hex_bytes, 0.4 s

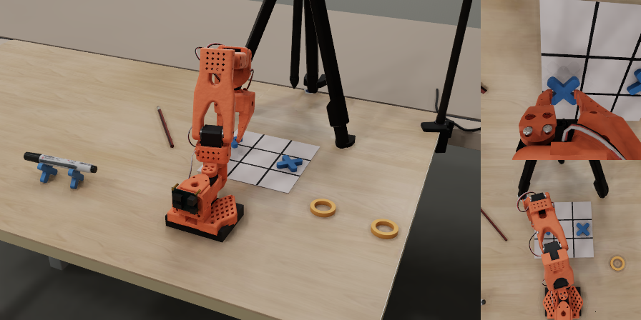R -21 526 967, -4 99 -15, 93 -2 -36, 25. Camera 565, 0 51 86, 100 0 0

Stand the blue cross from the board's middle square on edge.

81A81E8008078267FBE33
